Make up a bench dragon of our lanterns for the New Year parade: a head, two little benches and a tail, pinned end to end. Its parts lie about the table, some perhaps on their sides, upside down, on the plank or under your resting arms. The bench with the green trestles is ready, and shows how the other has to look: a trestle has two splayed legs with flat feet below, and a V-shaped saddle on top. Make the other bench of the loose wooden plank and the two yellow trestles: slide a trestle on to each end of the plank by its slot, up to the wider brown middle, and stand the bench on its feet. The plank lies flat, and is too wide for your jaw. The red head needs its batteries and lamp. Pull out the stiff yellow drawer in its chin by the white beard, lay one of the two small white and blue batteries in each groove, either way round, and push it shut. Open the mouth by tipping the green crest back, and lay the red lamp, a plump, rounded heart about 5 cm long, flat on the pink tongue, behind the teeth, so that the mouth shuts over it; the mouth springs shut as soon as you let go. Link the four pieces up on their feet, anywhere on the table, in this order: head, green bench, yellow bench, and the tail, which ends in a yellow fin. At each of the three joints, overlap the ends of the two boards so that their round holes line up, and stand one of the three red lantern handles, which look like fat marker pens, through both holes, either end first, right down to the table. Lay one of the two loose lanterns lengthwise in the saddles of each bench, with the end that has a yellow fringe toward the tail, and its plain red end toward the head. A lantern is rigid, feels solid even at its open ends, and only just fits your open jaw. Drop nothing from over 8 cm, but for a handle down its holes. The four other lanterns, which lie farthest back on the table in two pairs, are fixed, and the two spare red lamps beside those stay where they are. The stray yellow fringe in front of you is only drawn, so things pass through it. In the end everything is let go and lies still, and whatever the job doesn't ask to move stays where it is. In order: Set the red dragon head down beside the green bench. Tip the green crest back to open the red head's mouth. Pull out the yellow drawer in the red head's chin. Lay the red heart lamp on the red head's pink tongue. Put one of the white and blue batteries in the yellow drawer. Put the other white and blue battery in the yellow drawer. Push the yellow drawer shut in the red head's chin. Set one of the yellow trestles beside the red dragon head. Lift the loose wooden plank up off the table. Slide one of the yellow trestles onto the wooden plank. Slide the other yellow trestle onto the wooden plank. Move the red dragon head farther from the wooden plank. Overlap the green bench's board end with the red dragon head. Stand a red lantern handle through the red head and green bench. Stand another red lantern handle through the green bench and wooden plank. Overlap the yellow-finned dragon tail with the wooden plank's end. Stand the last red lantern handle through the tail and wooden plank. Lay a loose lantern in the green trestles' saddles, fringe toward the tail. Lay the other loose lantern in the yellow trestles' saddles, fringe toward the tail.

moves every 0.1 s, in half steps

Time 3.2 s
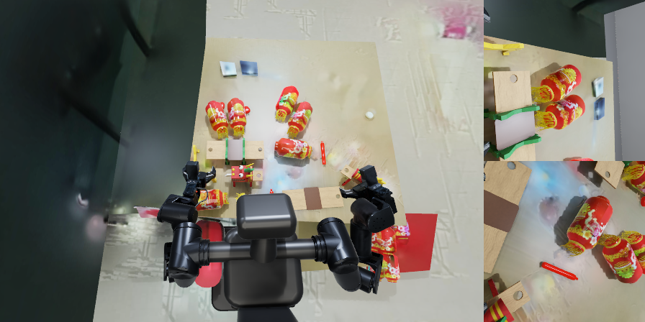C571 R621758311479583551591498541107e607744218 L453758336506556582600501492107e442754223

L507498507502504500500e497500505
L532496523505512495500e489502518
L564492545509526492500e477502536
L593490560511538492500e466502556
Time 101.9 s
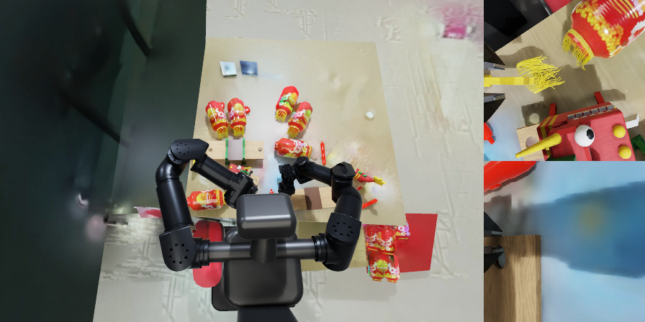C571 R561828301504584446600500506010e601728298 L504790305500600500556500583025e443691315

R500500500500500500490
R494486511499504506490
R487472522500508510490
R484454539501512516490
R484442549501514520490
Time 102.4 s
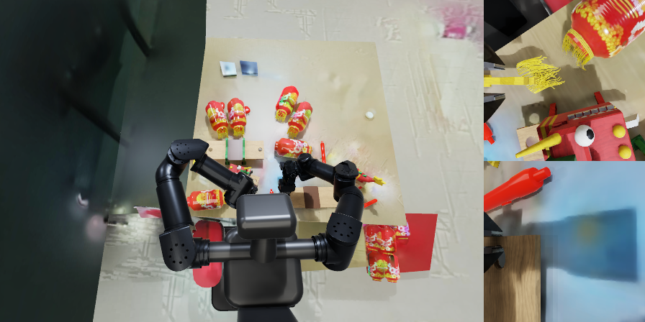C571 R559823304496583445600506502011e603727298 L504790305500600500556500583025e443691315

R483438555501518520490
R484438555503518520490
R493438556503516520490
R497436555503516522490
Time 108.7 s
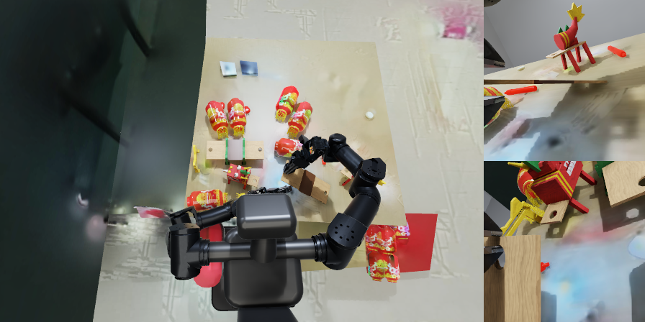C571 R556787333442572463581550470010e615714298 L562795315584538538453587515031e439753261

L511506504
L513504504
L511502502
L506500501
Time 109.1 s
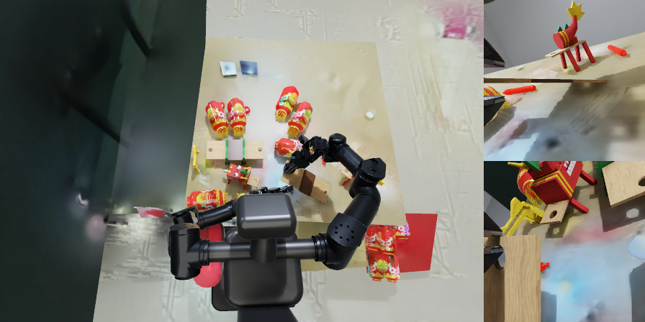C571 R556787333442572463581550470010e615714298 L564797315584539538453587515031e441754262

hold
hold
L504496499
L502496500
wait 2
L517506505
L528512512
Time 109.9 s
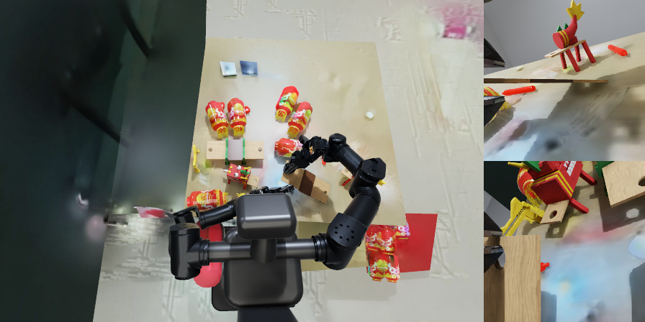C571 R556787333442572463581550470010e615714298 L566797316584538538454587516031e443754262

L530512513
L515508508
L513506506
L513508506
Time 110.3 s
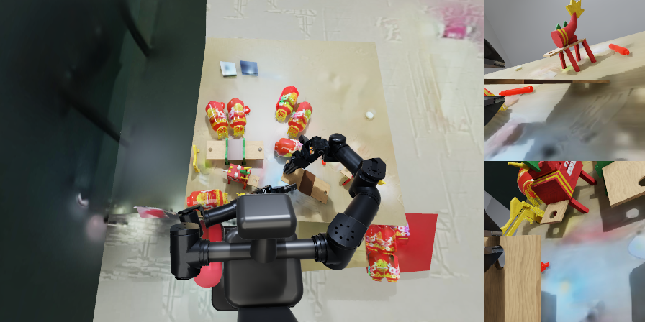C571 R556787333442572463581550470010e615714298 L570799318584538538454587516031e447755264

L515506508
L511506506
L511506506
L507504503e504496514
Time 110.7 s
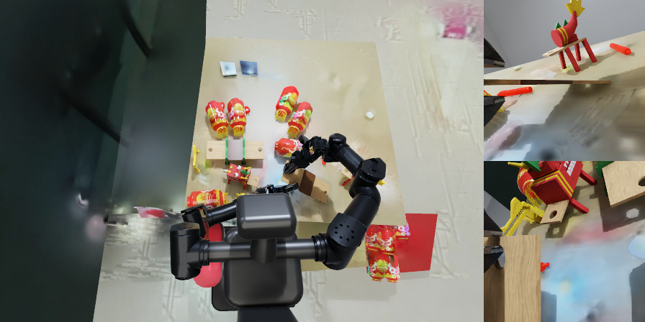C571 R556787333442572463581550470010e615714298 L572800319584538538454587516031e450755265

L507504503e504496515
L507506505
L507506505
L504500501
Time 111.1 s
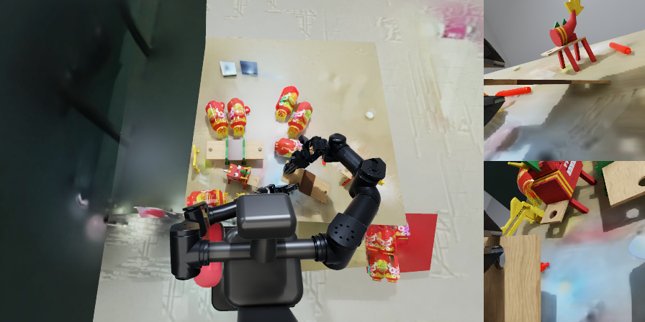C571 R556787333442572463581550470010e615714298 L574801319584538538453587516031e452754267

hold
L498500502500500500469
L498500502500500500469
L500500500500500500481
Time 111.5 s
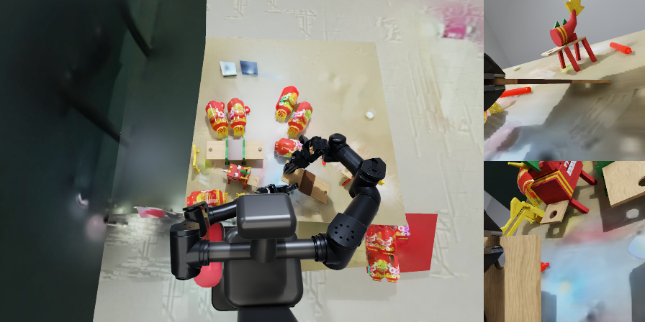C571 R556787333442572463581550470011e615714298 L574801320584538538453587516006e452754267

L500500500500500500495
L500500500500500500495
L500500500500500500495
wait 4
R500500500500500500514
R500500500500500500512
R500500500500500500509
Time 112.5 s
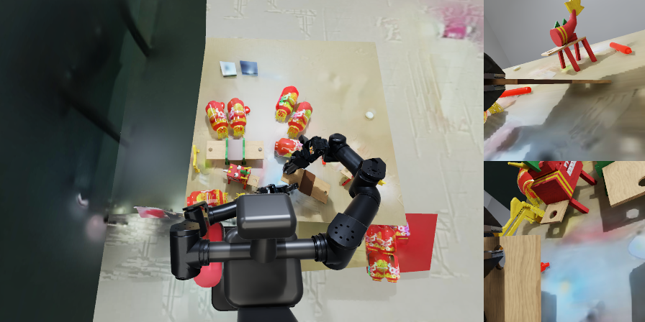C571 R556787333442572463581550470020e615714298 L574801320584538538453587516006e452754267

hold
hold
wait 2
R504492499
R510482496
